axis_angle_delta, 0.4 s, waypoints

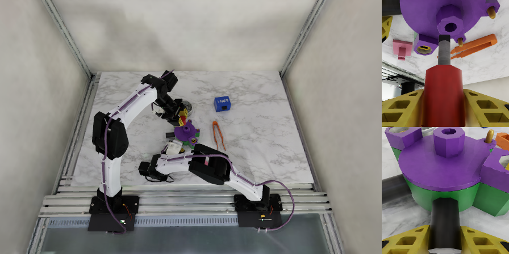R 248 41 26, 84 -34 -43, -37 -93 0, 26. L 324 14 159, -17 -54 -83, 91 -41 9, 30. Camera -171 -4 943, 51 -2 -86, -1 -100 1

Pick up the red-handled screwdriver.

right position: 0.1 0.0 0.0; rotation: -0.69 0.28 0.67 0.8; gripper: 0.0
left position: 1.0 -0.8 -0.6; rotation: 0.13 -0.09 0.99 7.3; gripper: 1.9
